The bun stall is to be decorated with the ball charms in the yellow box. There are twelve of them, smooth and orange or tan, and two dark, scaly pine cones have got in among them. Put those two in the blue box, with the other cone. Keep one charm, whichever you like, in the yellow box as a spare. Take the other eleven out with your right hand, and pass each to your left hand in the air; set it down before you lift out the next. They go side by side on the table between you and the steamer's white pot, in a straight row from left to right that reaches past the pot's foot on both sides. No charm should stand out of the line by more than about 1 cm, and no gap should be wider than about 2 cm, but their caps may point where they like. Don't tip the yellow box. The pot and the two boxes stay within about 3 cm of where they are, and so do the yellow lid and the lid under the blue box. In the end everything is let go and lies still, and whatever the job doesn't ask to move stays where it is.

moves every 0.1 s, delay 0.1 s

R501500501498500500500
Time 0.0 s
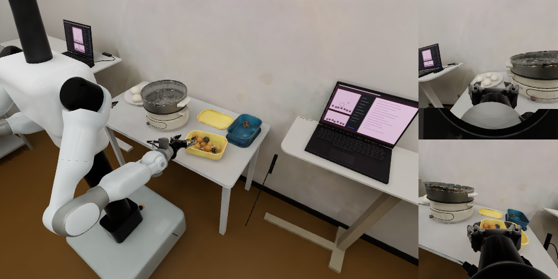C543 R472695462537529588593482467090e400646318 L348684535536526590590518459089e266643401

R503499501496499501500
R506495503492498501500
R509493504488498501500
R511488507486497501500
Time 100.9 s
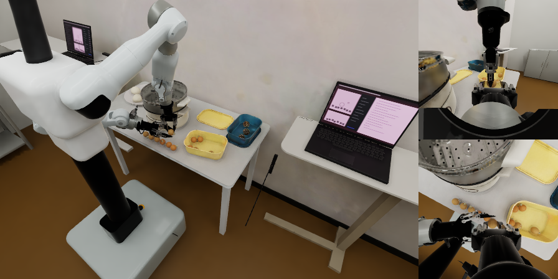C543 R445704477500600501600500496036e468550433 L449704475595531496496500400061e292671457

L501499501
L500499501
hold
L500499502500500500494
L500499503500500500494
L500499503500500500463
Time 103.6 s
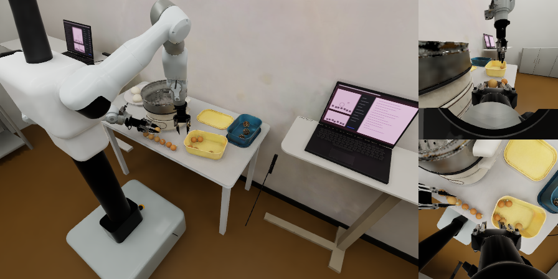C543 R465703470500600494600500502044e471548428 L423711491594530487486501401035e275660467

R532504493498498498500 L467508512499503501490
R531504494498498498500 L467508513499503501490
R529506492498498499505e495502508 L466508511499503501490
R529506493498498499505e492502512 L467508512499503501490
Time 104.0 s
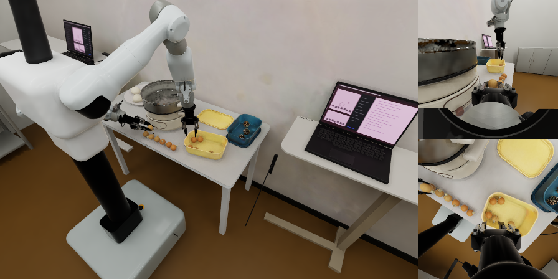C543 R477705467501600491600500506046e470549430 L410712498594530482481502402035e269655471

R531504492497498498500 L467508511499503501490
R530505494498498499500 L467508513499503501490
R529506493498498499500 L470513510499503502490
R528506493e499507507 L476516508
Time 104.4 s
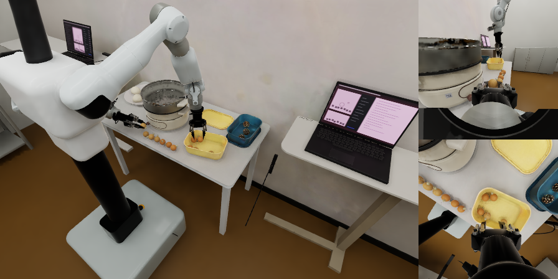C543 R488707464503599487599498510049e469550433 L398715504592531478476501403035e265651473

R517503496499500500500e495503508 L486511503e500502496
R516502497499498499500 L493513501e504506495
R514502499 L495517497
R514503497499499499500 L494520496499501500490
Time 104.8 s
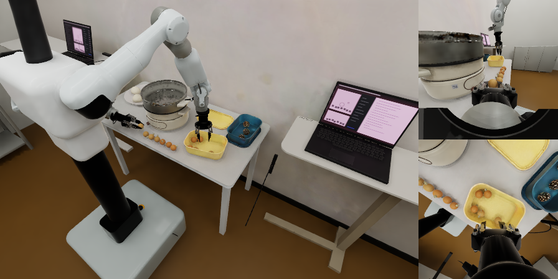C543 R494708461503599486599498512049e469552434 L394720506592531478476501403035e266651473

R512502498 L497514497
R509502499 L499511499
R507501500 L500508498
R507501500500500500500 L501509497
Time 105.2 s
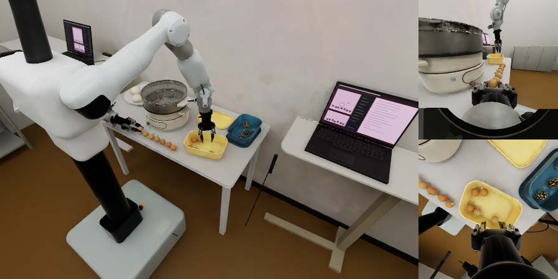C543 R498709460504599485599498512049e470554434 L393724506592531477476501403035e267653472

R507501500 L501508497
R507501500500499500500 L501508498
R505501500 L501507498
R504500501 L501504497
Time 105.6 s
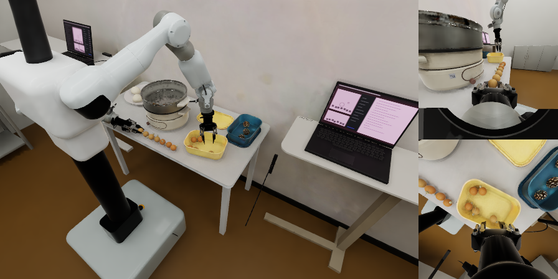C543 R500709460504599484599498513049e470555434 L393727506592531477476501403035e269654472

R502500501 L501501497
R501500502 L501500497
R501500502 L501500497
R501500502 L500500497
L500500498
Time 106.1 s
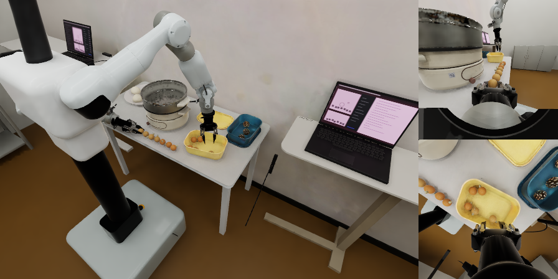C543 R500709460504599484599498513049e470555434 L393727505592531477475501403035e269654472

hold
hold
hold
R502513498 L500500499500500500514
R504525497 L500500500500500500509
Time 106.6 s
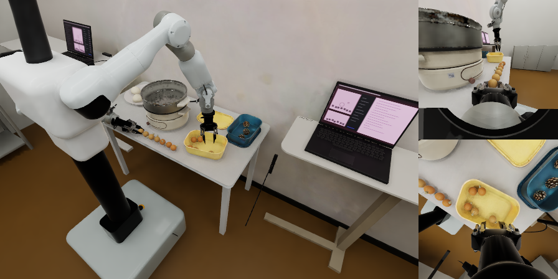C543 R501710460504599485599498513049e471557435 L393727505592531477475501403037e269654472

R501533493 L500500500500500500520
R500533493 L500501500500500501514
R499527494 L499498500500500501509
R499520496 L499495501
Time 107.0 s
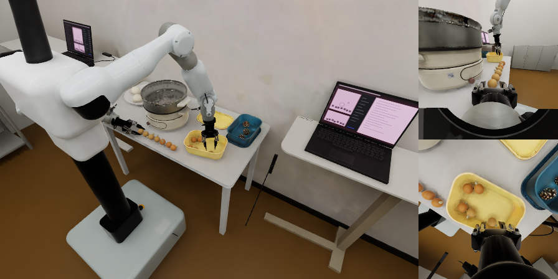C543 R502722458504599484599498513049e473565437 L393727505592532476475501403057e269654472

R499512498 L497490502
R499508499 L495487502
R499504500 L493482501
R499502500 L493480499
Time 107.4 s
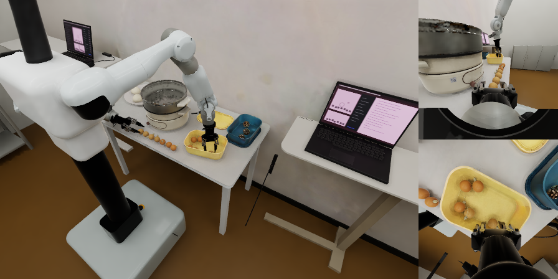C543 R502726457504599484599498513049e474568437 L392721506592532476475501403057e266651473

L497479497
R499501500 L500481495
R499501500500500500495 L505484492499498500500
R499501500500500500495 L508487491
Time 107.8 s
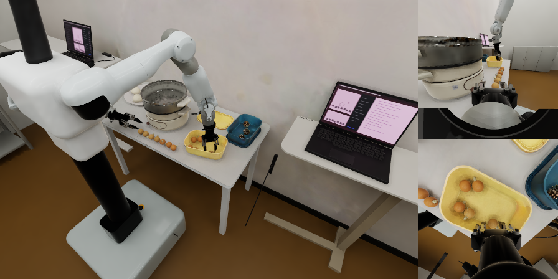C543 R502726457504599484599498513048e474569437 L393713505592532478476501403057e262648473

R499501500500500500476 L513491487499498500500
R500501500500500500478 L516494487
R500501500499500500486 L518496484499498500500
R500501500500500500489 L518496484499497500500
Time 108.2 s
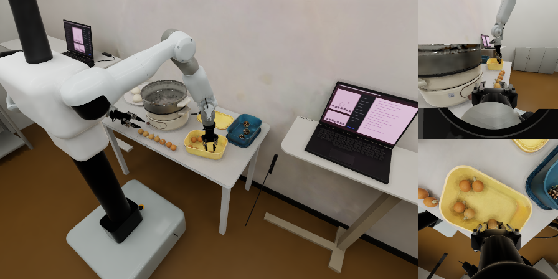C543 R502726457504599484599498513035e474569437 L400710501593531480479501402057e262649471

R500495501500500500489 L518496483
R499490502500500500489 L518497483500498500500
R500476504 L518496485500497500500
R500465506 L517495484
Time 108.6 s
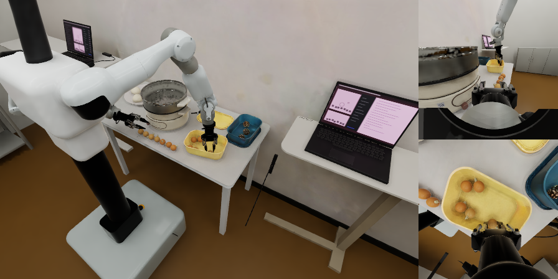C543 R501723457503599484599499513035e473566437 L408707496594531484483502402057e264652469

R502473507 L510498488
R499474508 L510499490499498500505
R494469507 L514498491500497501505
R496474508 L511497488
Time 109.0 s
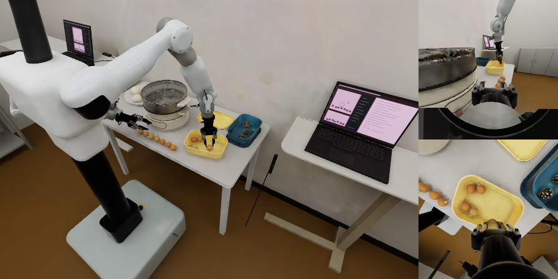C543 R500712459503599484599499513035e471558435 L413706492594531486485501401061e267655467

R490482510502501500490e495483495 L511497489499499500500
R480485509503503500490 L515497489500497500500
R472488512503503500490 L519495485e510512487
R469493512503503500490 L519494485499498500500
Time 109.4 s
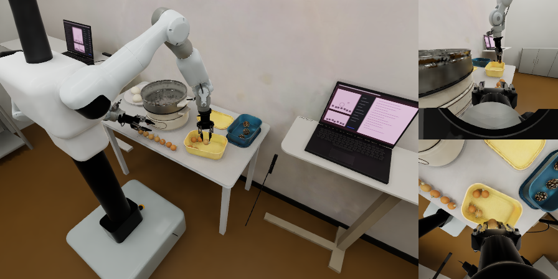C543 R493706463503599487600498509035e469552434 L420704488594531488487502401061e270658464

R467496513503502501490 L518496486499497500500
R467496512503502501490 L518496485499497500500
R468496513504502500490 L518496484
R467496512504502500490 L518495485500498500500
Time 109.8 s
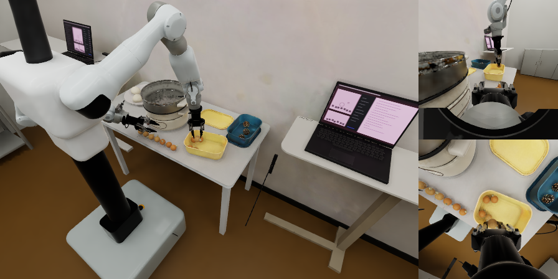C543 R480706468502600492600498504035e466548434 L427702482595531491491500400061e275662460

R466496512503503501490 L519495488500497500500
R467496512503503501490 L520493489
R468496512503502500490 L521495491500498500500
R467496511503502500490 L522497494
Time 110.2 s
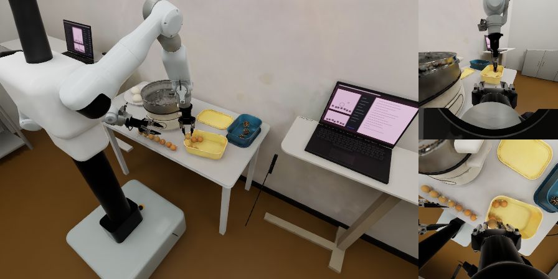C543 R467705472501600496600499499035e464546435 L435701478595531494494500400061e280666457

R467496512503502500490e502500498 L522501495
R470497510503501500490e507503495 L520504499501499500500
R477499506 L513504501
R482500502500501502490 L509504500
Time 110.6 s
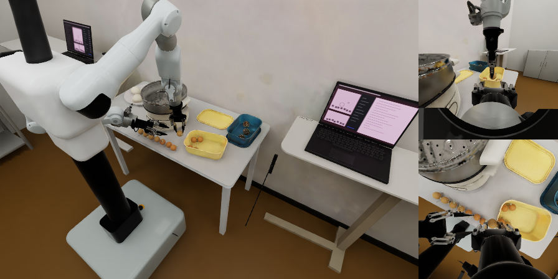C543 R456704476501600500600499497035e464546435 L443701475595531495495500400061e287669456

R484499503 L509504502
R484499503501500500490e508506496 L509503502
R486500502e512508494 L507503503
R488501500 L504503503
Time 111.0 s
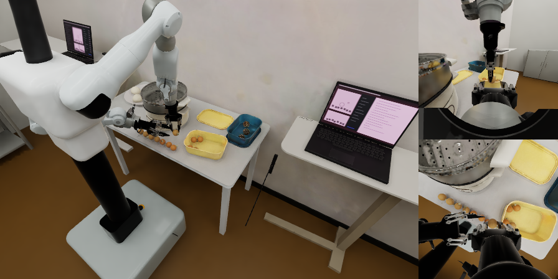C543 R450703477501600501600499496035e464547435 L446702475595531495495500400061e290670456

R492500499 L504503502
R493500500 L505502502
R492500501e507506497 L505502502
R491500501e508507496 L505502502
